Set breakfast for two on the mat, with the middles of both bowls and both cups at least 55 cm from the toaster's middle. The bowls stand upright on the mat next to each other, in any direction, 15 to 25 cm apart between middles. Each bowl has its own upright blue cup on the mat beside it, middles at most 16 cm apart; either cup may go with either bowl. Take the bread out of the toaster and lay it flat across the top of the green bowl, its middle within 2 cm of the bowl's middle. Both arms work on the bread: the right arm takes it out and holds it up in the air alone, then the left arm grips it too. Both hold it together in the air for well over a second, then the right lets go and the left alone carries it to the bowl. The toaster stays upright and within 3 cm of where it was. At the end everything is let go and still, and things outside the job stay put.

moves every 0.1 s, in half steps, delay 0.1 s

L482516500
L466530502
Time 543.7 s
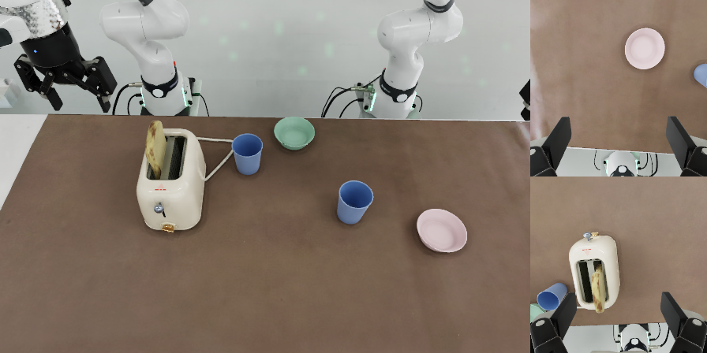C555 R420633376503600497400503509088e415589494 L631634374500600496400499493088e618591492

L444548503500500502500
L428562505500498504500
L422562507
L420564513498498506500
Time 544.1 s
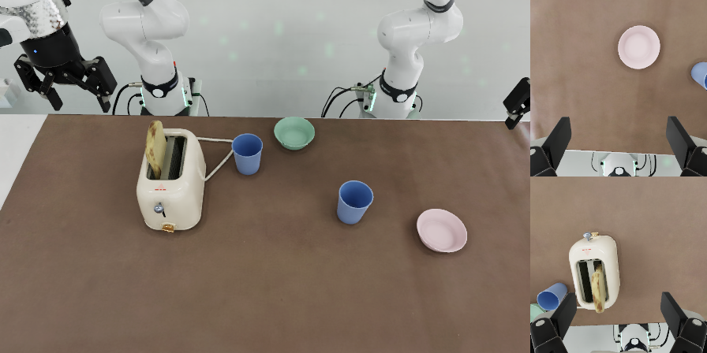C555 R420633376503600497400503509088e415589494 L623642373499600499400499494088e617591492

L420562517498498506500
L418560519496496504500
L436544519496496504500
L434544521496496504500
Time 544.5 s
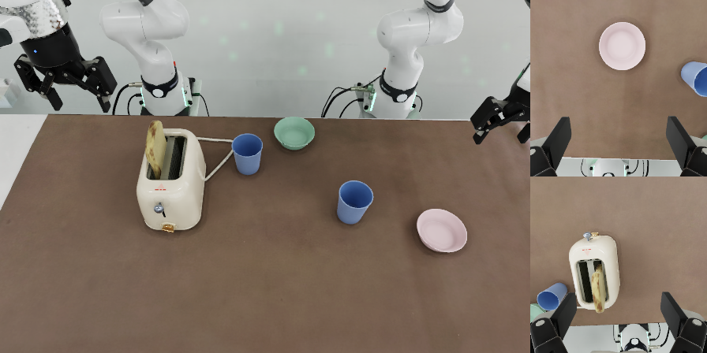C555 R420633376503600497400503509088e415589494 L614650373497600500400497495088e616591493

L432546521496496504500
L426554519496496504500
L438544519496496504500
L436546519496496504500
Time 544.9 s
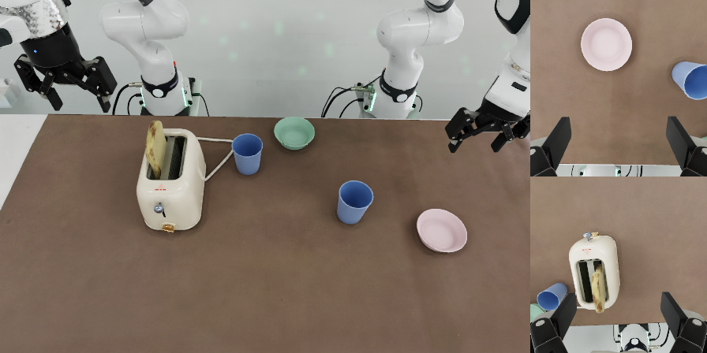C555 R420633376503600497400503509088e415589494 L605658373496600500400496495088e615591494

L434548519496496504500
L426554519496496506500
L438542519498496504500
L436544517498496504500
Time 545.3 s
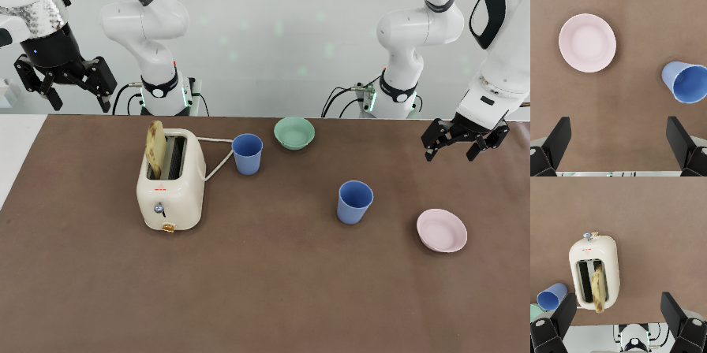C555 R420633376503600497400503509088e415589494 L595667375494600500400494495088e614591494

L434548515498496504500
L424556511496496506500
L436548509498496506500
L434552509498496506500
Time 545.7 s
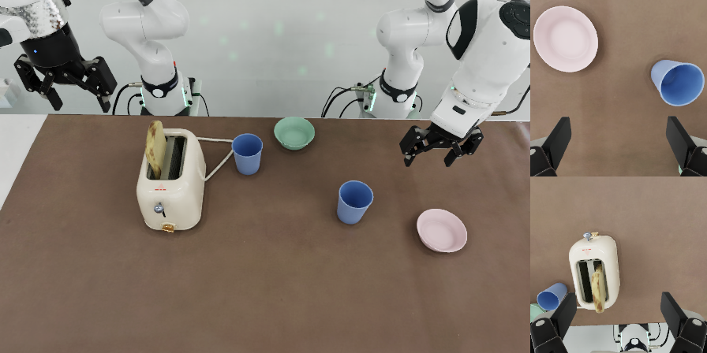C555 R420633376503600497400503509088e415589494 L586674376493600500400493495088e613591494

L432554507498496506500
L424562505498496506500
L436550505500496504500
L442558505500496504500
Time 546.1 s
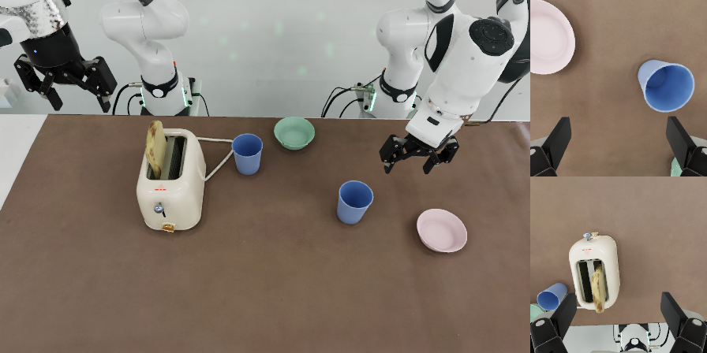C555 R420633376503600497400503509088e415589494 L579681377491600500400491495088e612591492

L452560502500494504500
L458562500498494504500
L460558502498496504500
L468542502
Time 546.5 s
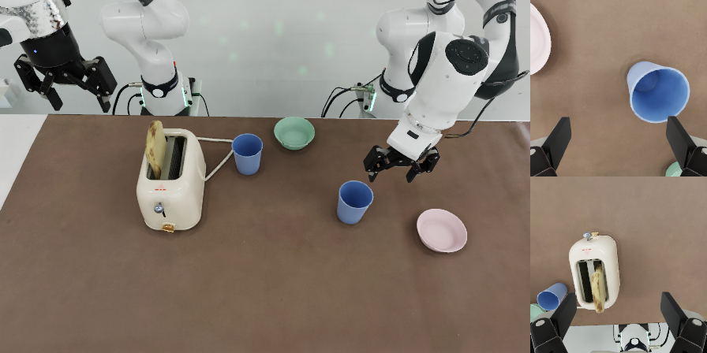C555 R420633376503600497400503509088e415589494 L573689377490600500401490495088e611592489

L476534502
L480528502
L484526502
L484526502
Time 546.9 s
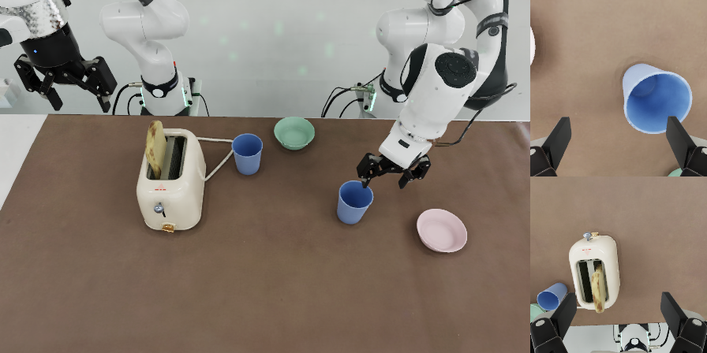C555 R420633376503600497400503509088e415589494 L570695377490599501401490495088e611593486

L484524502
L486522502
L486522502
L486520502
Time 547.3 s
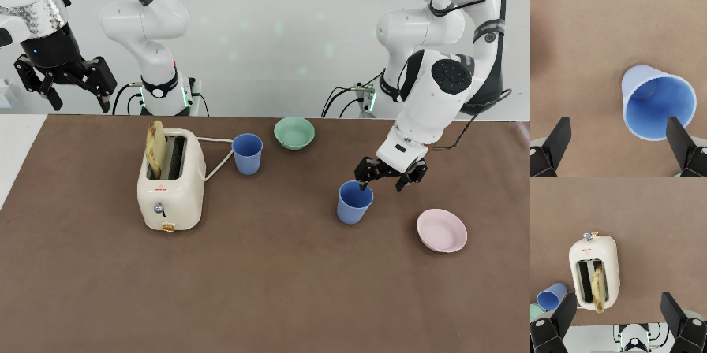C555 R420633376503600497400503509088e415589494 L570698377489599501401489495088e611593485

L488514502
L488510502
L490506502
L490504502
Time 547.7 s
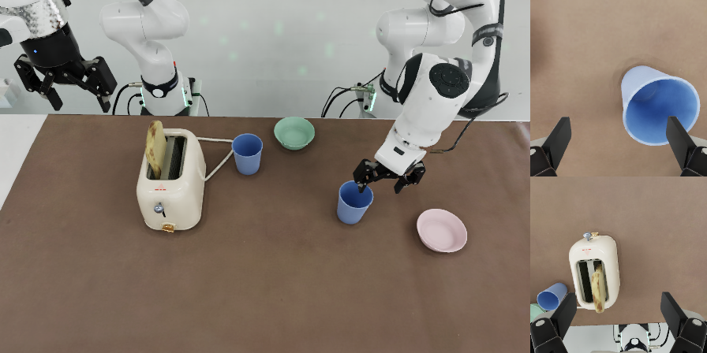C555 R420633376503600497400503509088e415589494 L569700377489599501401489495088e611593485

L490502502
L490502502
L492502502
L496502502
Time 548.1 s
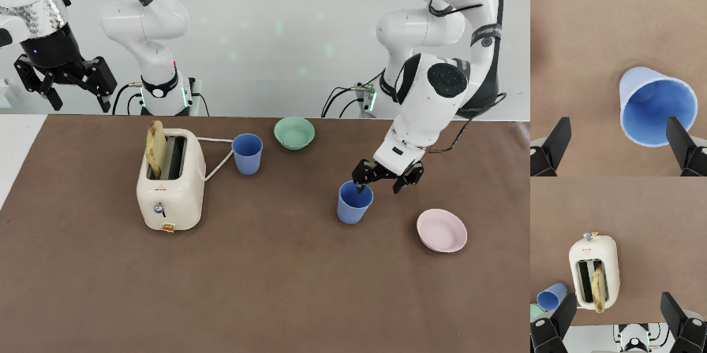C555 R420633376503600497400503509088e415589494 L568700377489599500401489494088e611593485

hold
hold
L504496500
L504496500
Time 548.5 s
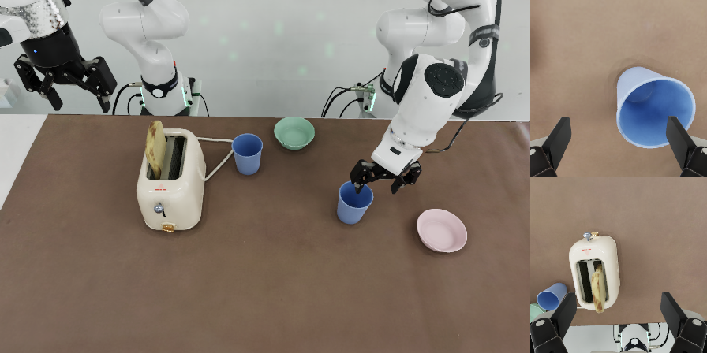C555 R420633376503600497400503509088e415589494 L568701377489599500401489494088e611593485

L504496500
L504496500
L504496500
L504496500
L504496500
L502496500
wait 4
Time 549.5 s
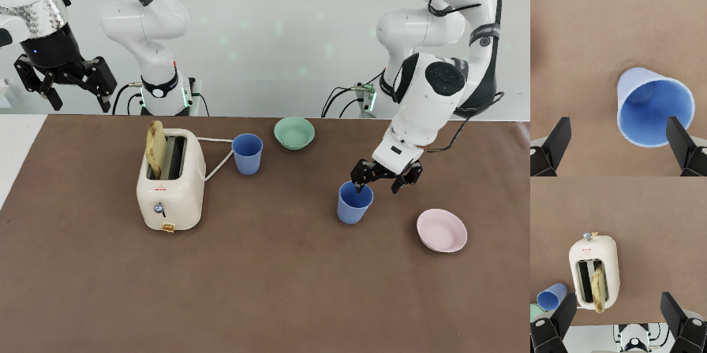C555 R420633376503600497400503509088e415589494 L568700377489599499401489494088e611593485

hold
L496532506502500500460
L492560510502500500460
L492562508502500500460
L490552502500500500460
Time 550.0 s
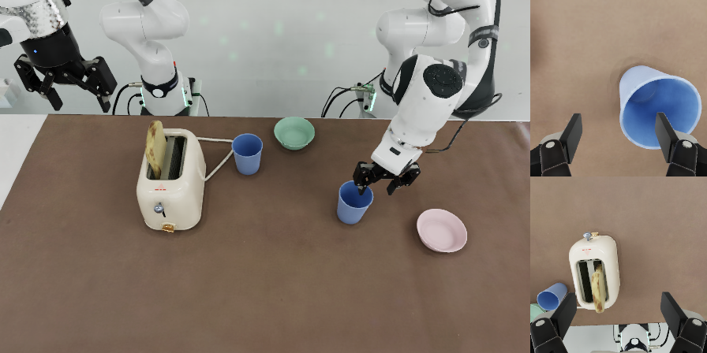C555 R420633376503600497400503509088e415589494 L568703379489599500401489494062e611593485

L488536496500500502460
L490520492500500502460
L490514490500500502466
L490512490500500502483
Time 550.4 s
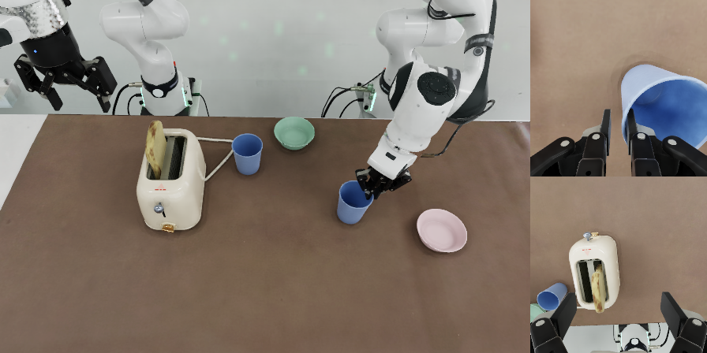C555 R420633376503600497400503509088e415589494 L568707380490599500401490494012e611594484

L490512490500500502492
L490512490
L492510492
L492488492
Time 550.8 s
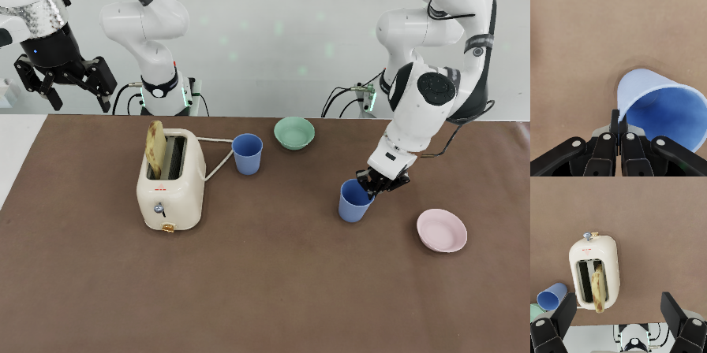C555 R420633376503600497400503509088e415589494 L568707379490599500401490494003e611594484

L494466492
L510436472
L528410454
L547420440
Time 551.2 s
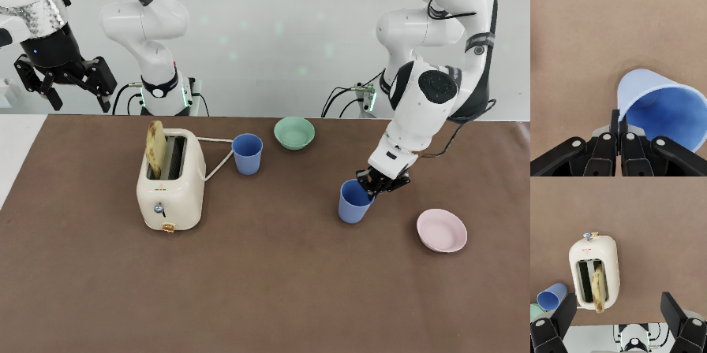C555 R420633376503600497400503509088e415589494 L568703376489599498401489493003e611594483

L563442429
L571468425
L553488443506504500497
L551496439506506500497
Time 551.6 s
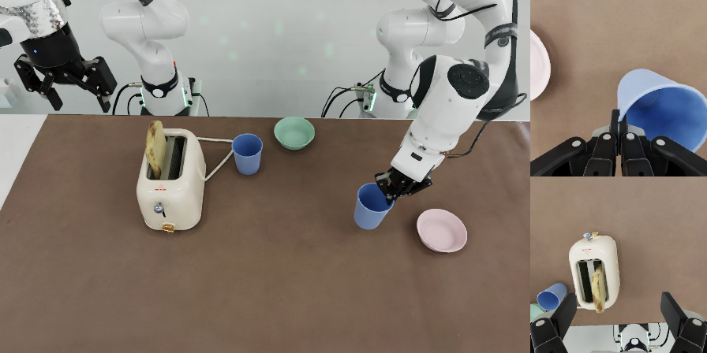C555 R420633376503600497400503509088e415589494 L577696366489599497401489491003e612595479

L551494437506506500497
L559490429504506502497
L549486443504506502497
L546502452504506502497
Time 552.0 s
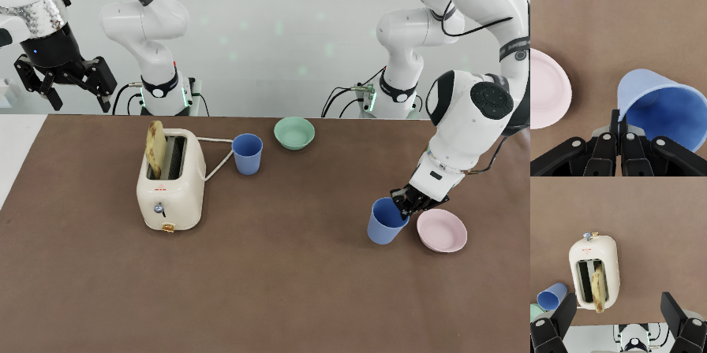C555 R420633376503600497400503509088e415589494 L584697357489599497401489491003e614598472

L538516462504506500497
L532524468504506500497
L528522472504506500497
L522518478502506502497
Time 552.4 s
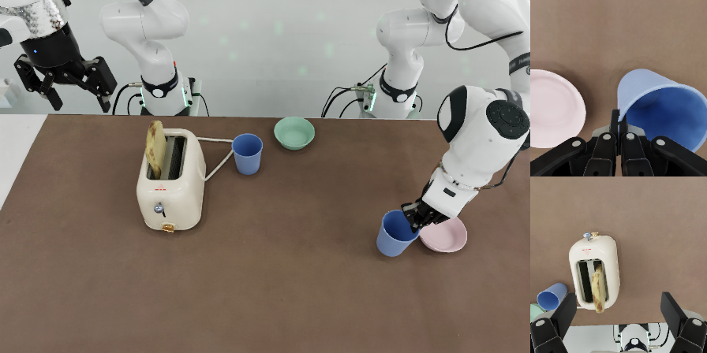C555 R420633376503600497400503509088e415589494 L587701353490599499401490490003e615600467

L516514484502506502497
L514510488500506502497
L512506492500506502497
L512504492498506500497
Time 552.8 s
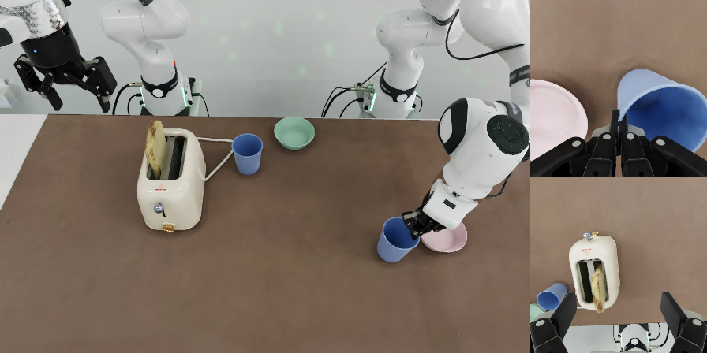C555 R420633376503600497400503509088e415589494 L588706351489599500401489490003e616602463

L512504494498506500497
L512506496498506500497
L512504498498506502497
L512504498500506502497
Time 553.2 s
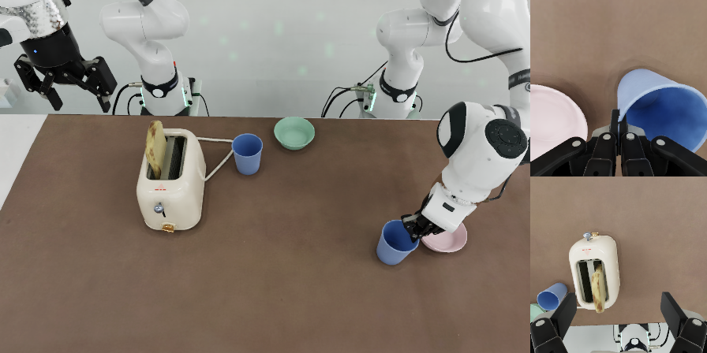C555 R420633376503600497400503509088e415589494 L588707350490599500401490491003e616603463

L512504500500506502497
L512504500
L512502500
L512502500
L510502500
L510504500
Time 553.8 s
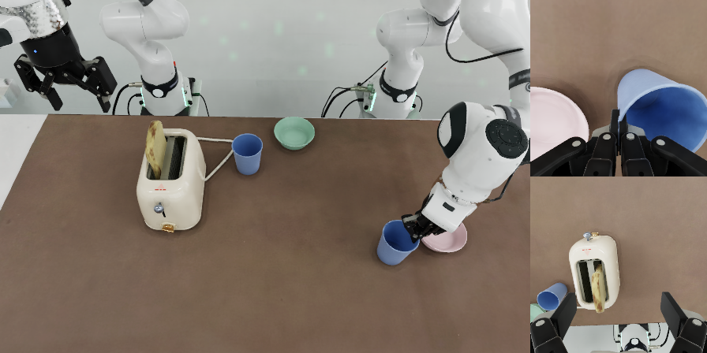C555 R420633376503600497400503509088e415589494 L589707350490599499401490493003e616603463

L506502502
L506502502
L506502502
L504502502
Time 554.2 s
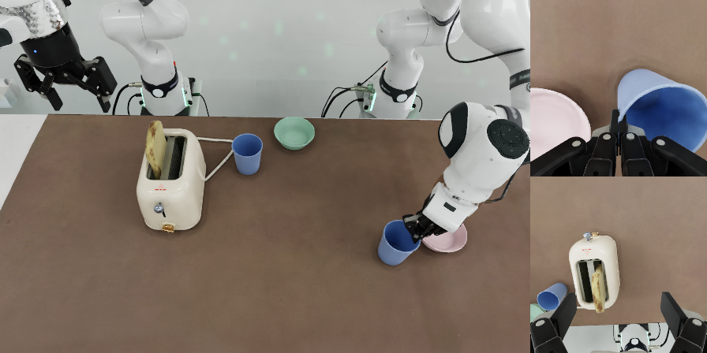C555 R420633376503600497400503509088e415589494 L589707350490599499401489493003e616603463

L504502502
L504502502
L504502502
L502502502
L502502502
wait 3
L500502502
L498502502
L498502502502500502540
L498502502500500500540
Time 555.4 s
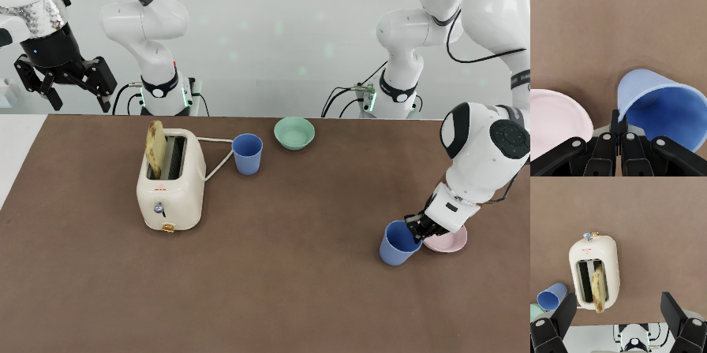C555 R420633376503600497400503509088e415589494 L590707350489599499401489493003e616603463

L500480504500500500540
L500452502500500500540
L492408510498504500540
L484374520498510500540
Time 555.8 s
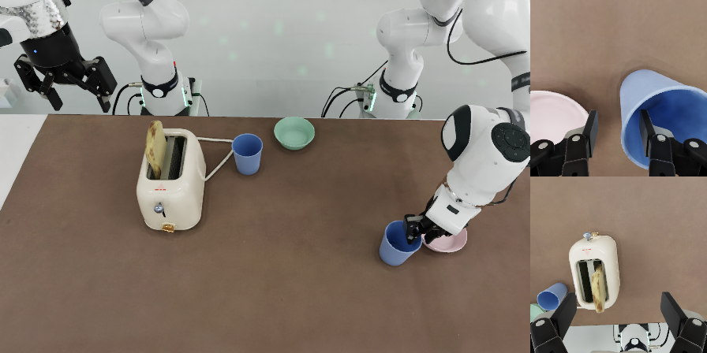C555 R420633376503600497400503509088e415589494 L591708350489599500401489494049e617603463

L460382542498520498532
L439404559498526496519
L425434573498530496506
L441462563498522496500
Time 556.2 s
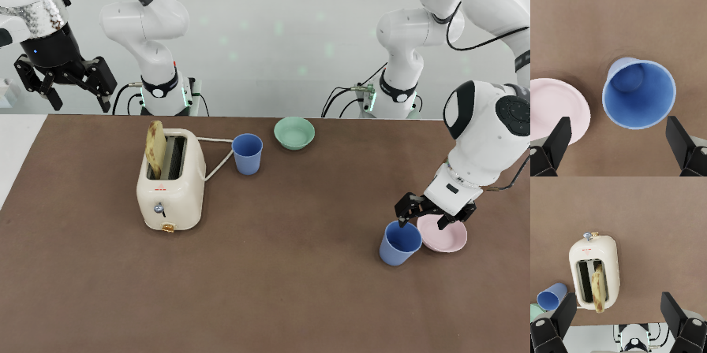C555 R420633376503600497400503509088e415589494 L584694353489599500401489506087e615600468

L443476567498524494500
L443480569496528494500
L433478575496532494500
L449476561494524494500
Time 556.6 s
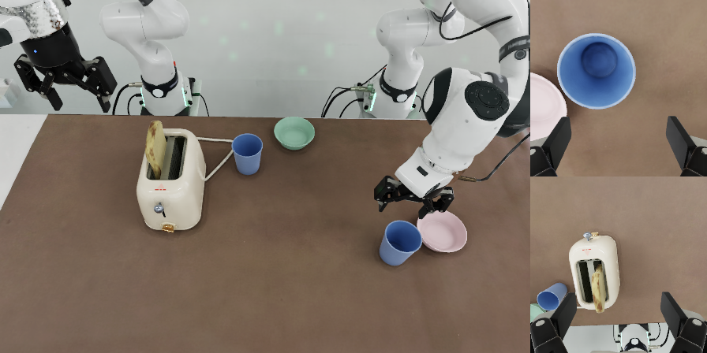C555 R420633376503600497400503509088e415589494 L576694360490600501402490517087e613598472

L447474561492524494500
L445472563492526494500
L437474569490530494500
L451474557492522494500
